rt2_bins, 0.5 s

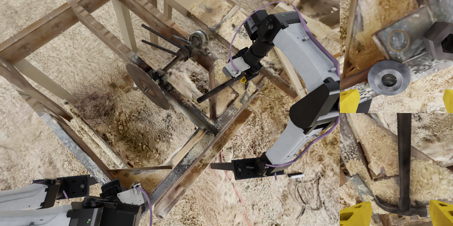R 376 -333 134, -6 9 -99, 89 46 -1, 58. L -55 157 68, -3 -8 -100, -96 -28 5, 84. Camera 55 6 722, 29 -8 -96, -10 -99 5

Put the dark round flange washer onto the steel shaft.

0 128 128 128 128 128 128 98 128 128 128 127 128 127 26
